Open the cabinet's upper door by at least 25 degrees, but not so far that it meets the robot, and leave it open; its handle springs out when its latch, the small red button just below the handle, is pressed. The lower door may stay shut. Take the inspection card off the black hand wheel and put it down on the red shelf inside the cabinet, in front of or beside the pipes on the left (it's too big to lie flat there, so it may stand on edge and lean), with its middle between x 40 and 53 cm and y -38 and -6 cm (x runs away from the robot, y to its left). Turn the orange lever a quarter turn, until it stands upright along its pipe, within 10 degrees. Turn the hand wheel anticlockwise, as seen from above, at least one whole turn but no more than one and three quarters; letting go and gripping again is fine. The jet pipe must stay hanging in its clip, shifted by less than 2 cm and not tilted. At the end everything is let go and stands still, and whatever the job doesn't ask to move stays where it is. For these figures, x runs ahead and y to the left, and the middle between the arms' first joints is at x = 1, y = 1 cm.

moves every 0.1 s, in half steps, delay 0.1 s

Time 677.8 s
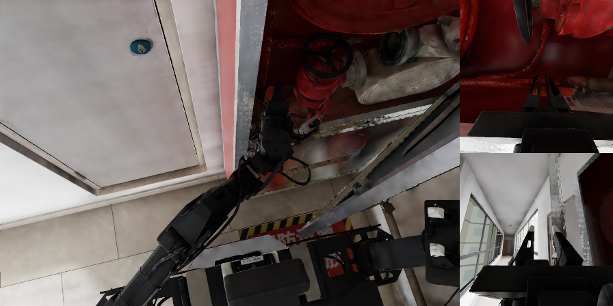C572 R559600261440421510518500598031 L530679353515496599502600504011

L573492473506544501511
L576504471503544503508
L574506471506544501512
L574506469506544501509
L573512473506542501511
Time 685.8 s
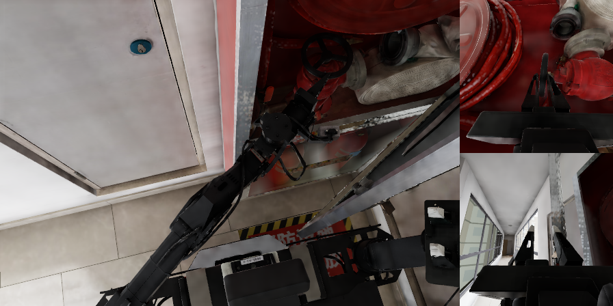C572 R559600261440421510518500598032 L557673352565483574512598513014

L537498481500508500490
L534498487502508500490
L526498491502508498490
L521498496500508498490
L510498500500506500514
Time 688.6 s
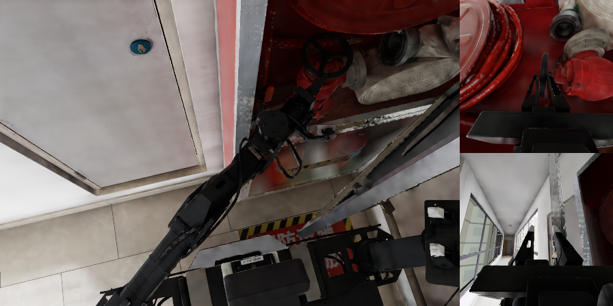C572 R559600261440421510518500598032 L556673353567483572512598513014

L539498472500502500495
L541498472500506500490
L542500476502510500490
L539498482502510500490
L533498489502508498490
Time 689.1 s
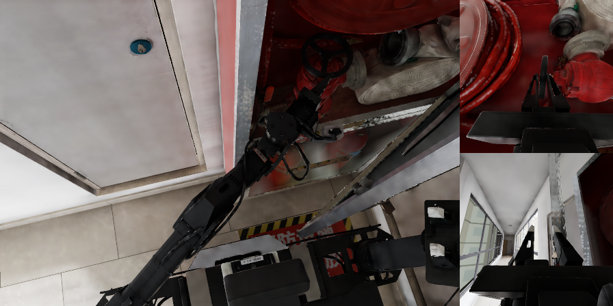C572 R559600261440421510518500598032 L559673352565484575510599512014

L526500493502508498490
L513500497502506498514
L504498501500504498508
L477500503500502500505
L452502504
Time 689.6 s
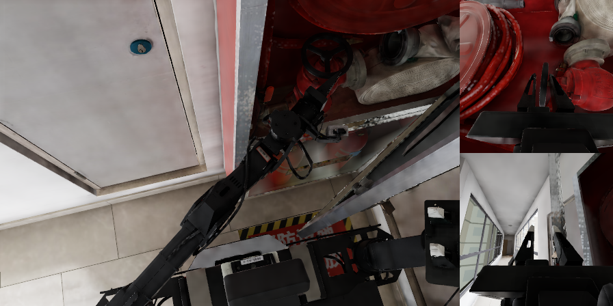C572 R559600261440421510518500598032 L562672352568482572512598513022

L459504501500498502486
L482498496500498500486
L517498479500500500494
L536500467500500500495
L542498468500502500494
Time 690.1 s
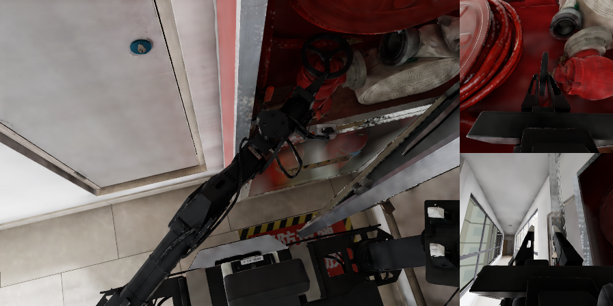C572 R559600261440421510518500598032 L556673353565483574512598513014

L543498471500508500490
L544498475502510500490
L541498480502510498490
L534498485502510498490
L526500491502508498490
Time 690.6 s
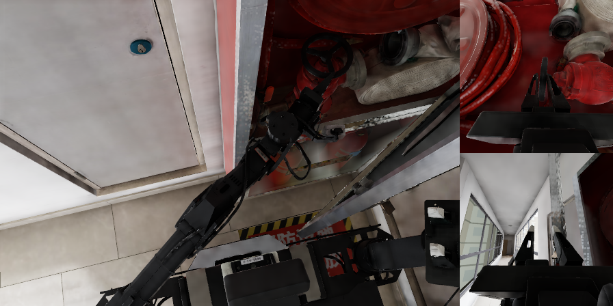C572 R559600261440421510518500598032 L559673353565484574510599513014

L517500496500506498514
L506498499500506498508
L477498501
L452500504
L459502501500498502486
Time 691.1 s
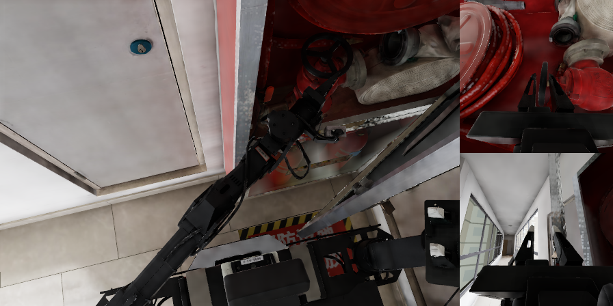C572 R559600261440421510518500598032 L560673352568482571512598513022

L484500497500498502486
L519500480500500500494
L535498469500500500495
L539498470500502500495
L543500471502506500490
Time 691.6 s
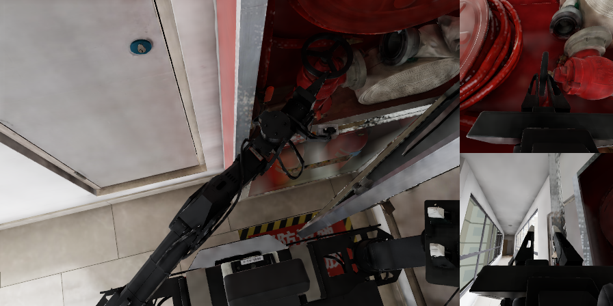C572 R559600261440421510518500598032 L556673353564483575511599512014

L544498475502510500490
L541498480502510498490
L534498487502510498490
L526500493502508498490
L515498495500506498514
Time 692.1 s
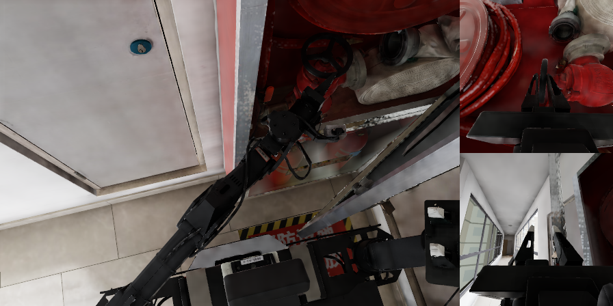C572 R559600261440421510518500598032 L561673353566484574510599513014

L504498499500504498508
L477500501
L452500504
L461502502500498502486
L482500498500498500486
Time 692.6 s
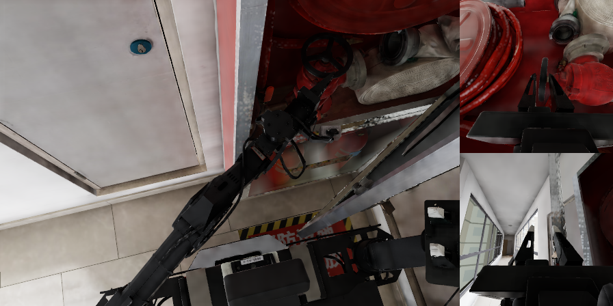C572 R559600261440421510518500598032 L557673353568483571512599513018

L519498480500500500494
L536498467500500500495
L542498468500502500495
L545500471500508500490
L544498475502510500490
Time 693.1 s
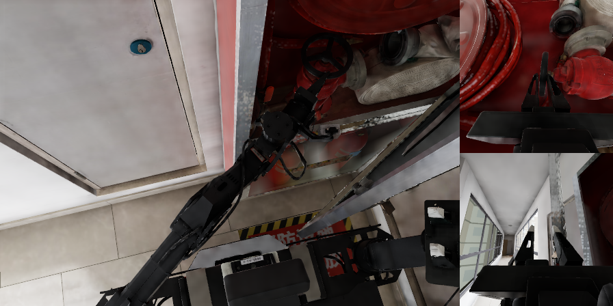C572 R559600261440421510518500598032 L557673353564484575511599512014

L539498480502510500490
L534498487502510498490
L526498491502508498490
L515498495502506498514
L504498499502504498508
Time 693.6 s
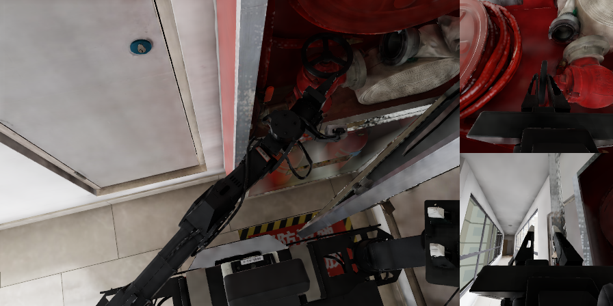C572 R559600261440421510518500598032 L561673353566484573511599513015

L492500500
L485502501
L481502504
L481498502
L484500501
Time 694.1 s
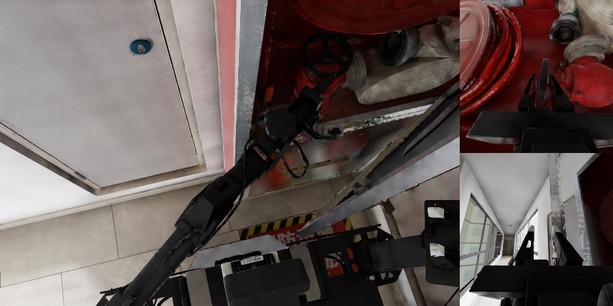C572 R559600261440421510518500598032 L559672353567482572511598513022

L486500499
L484500501
L490500500
L496500501
hold
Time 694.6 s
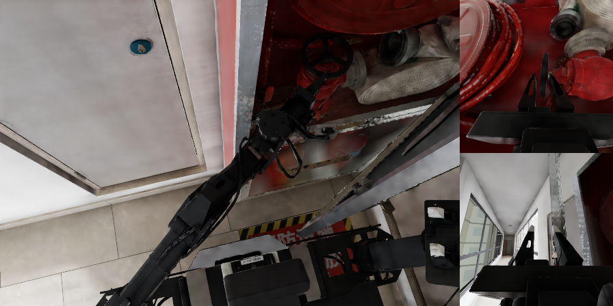C572 R559600261440421510518500598032 L556672353567483572511598513022

hold
hold
L503502497498500500486
L504500493500500500486
L519498480500500500494
L535498469500502500495
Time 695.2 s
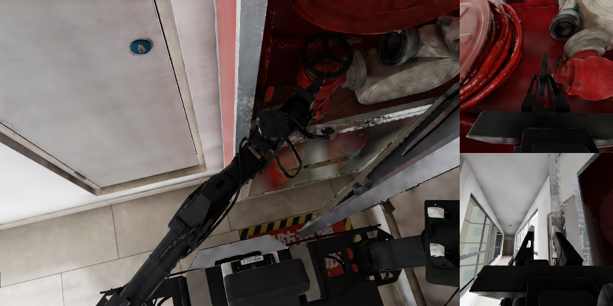C572 R559600261440421510518500598032 L556673353567483572512598513014

L541498470500504500495
L543498471500506500490
L542498476502508500490
L539498480502510498490
L534498487502510498490
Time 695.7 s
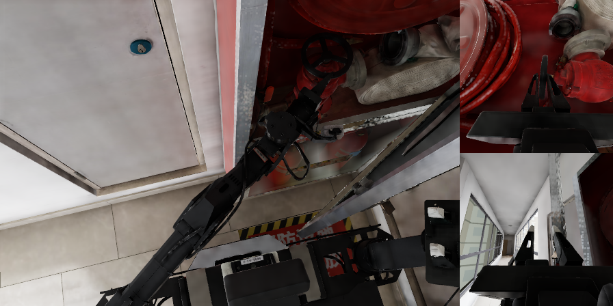C572 R559600261440421510518500598032 L559673353564484575510599513014

L526498493500508498490
L515498497500506498514
L504498499500504498508
L477498503
L452500504
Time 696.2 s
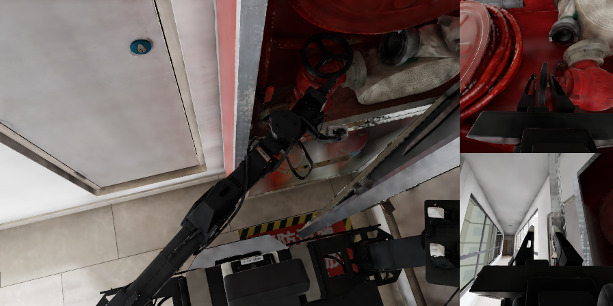C572 R559600261440421510518500598032 L562673352567482572512598513022

L458498503500498500486
L482498498500498500486
L516498481500500500494
L533498470500500500495
L539496470500502500495
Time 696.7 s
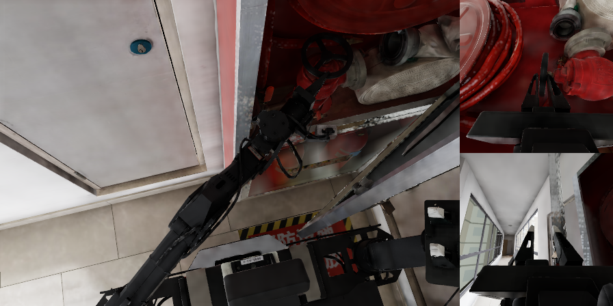C572 R559600261440421510518500598032 L556673353566482573512598513014

L543498472500506500490
L542498476502510500490
L539498482502510500490
L531498488500508498490
L526498493500508498490
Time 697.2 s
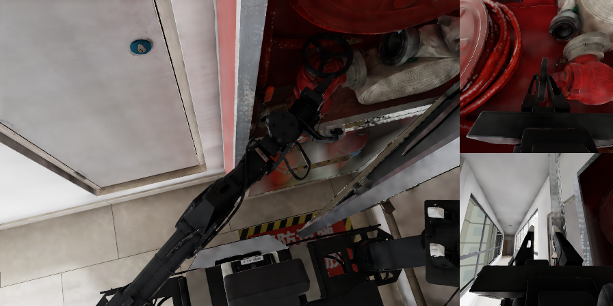C572 R559600261440421510518500598032 L560673353565484574510599513014

L515498497500506498514
L502498500503504497508
L475498503
L452500504
L458498503498498502486
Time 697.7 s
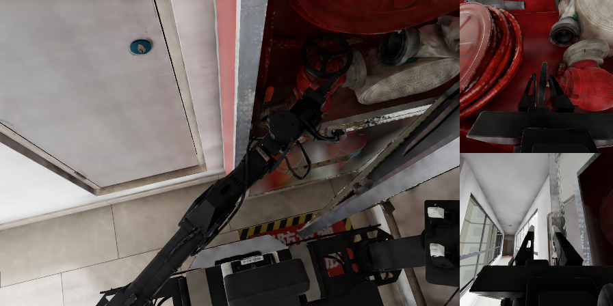C572 R559600261440421510518500598032 L560673352568482571512598514022

L482498498498498502486
L516498481500500500494
L533498468500500500495
L539498470500502500495
L543498471500506500490
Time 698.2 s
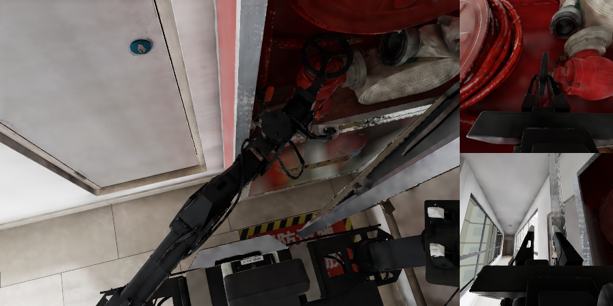C572 R559600261440421510518500598032 L556673353564483575511599513014

L542498476502510500490
L541498480502510498490
L534498487502510498490
L526498493500508498490
L515498497500506498514
